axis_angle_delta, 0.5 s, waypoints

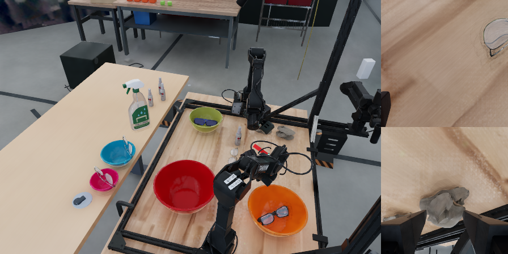R -97 -321 37, -35 -39 -85, 72 -69 2, 53. L -34 111 129, 53 -53 -66, -71 -70 -1, 79. Camera -33 887 981, 21 -74 -64, -96 -27 0

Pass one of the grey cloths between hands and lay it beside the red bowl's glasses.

right position: 0.0 0.1 4.6; rotation: 0.56 0.83 -0.05 0.1; gripper: 4.7
left position: 0.0 0.0 0.0; gripper: 8.0
